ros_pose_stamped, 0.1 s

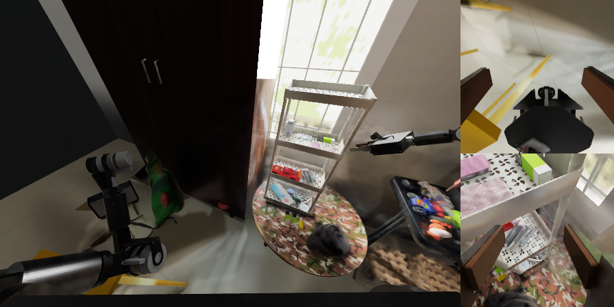R 696 -593 535, 64 41 -65, 54 -84 0, 50. L 474 469 335, -10 1 -99, 66 -75 -8, 74. Base. Camera 131 0 967, 78 1 -63, 0 -100 -2
right_pose: {position: {x: 0.6958, y: -0.5926, z: 0.5351}, orientation: {x: -0.872, y: -0.252, z: -0.402, w: 0.118}}
right_gripper: {position: 0.0495}
left_pose: {position: {x: 0.4744, y: 0.4695, z: 0.3352}, orientation: {x: -0.934, y: -0.355, z: 0.045, w: 0.024}}
left_gripper: {position: 0.0740}
base: {forward: 0.0000, left: 0.0000, turn_left: 0.000}

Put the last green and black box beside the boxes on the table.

right_pose: {position: {x: 0.7199, y: -0.5771, z: 0.5626}, orientation: {x: -0.871, y: -0.258, z: -0.402, w: 0.118}}
right_gripper: {position: 0.0500}
left_pose: {position: {x: 0.4742, y: 0.4697, z: 0.3354}, orientation: {x: -0.933, y: -0.355, z: 0.045, w: 0.024}}
